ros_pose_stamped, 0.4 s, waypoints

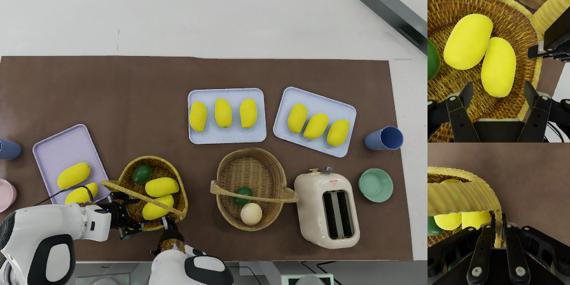R 313 116 74, 31 13 -94, -87 -36 -33, 11. L 348 213 89, -1 -54 -84, -81 -49 33, 76. Camera 454 -4 851, 16 -2 -99, 0 -100 2
right_pose: {position: {x: 0.3127, y: 0.1160, z: 0.0743}, orientation: {x: -0.821, y: 0.545, z: -0.092, w: 0.142}}
right_gripper: {position: 0.0112}
left_pose: {position: {x: 0.3480, y: 0.2127, z: 0.0887}, orientation: {x: 0.855, y: -0.436, z: 0.122, w: 0.254}}
left_gripper: {position: 0.0758}

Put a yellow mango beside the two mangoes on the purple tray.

right_pose: {position: {x: 0.3129, y: 0.1159, z: 0.0743}, orientation: {x: -0.821, y: 0.545, z: -0.092, w: 0.142}}
right_gripper: {position: 0.0002}
left_pose: {position: {x: 0.3454, y: 0.1847, z: 0.0419}, orientation: {x: 0.855, y: -0.436, z: 0.121, w: 0.253}}
left_gripper: {position: 0.0760}
